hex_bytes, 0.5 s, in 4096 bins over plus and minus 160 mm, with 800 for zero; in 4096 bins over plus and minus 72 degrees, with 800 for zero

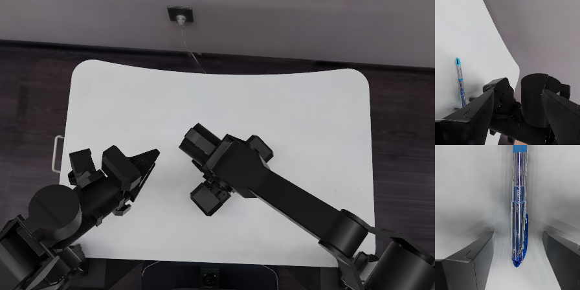R 31 739 45, 0 100 -1, 73 0 69, 44. L -117 571 65, 65 44 62, 32 -90 30, 45. Camera 751, 0 99 16, 100 0 0

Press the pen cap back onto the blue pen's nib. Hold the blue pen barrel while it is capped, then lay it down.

8038035C38008008007CC8008008008008008007BD
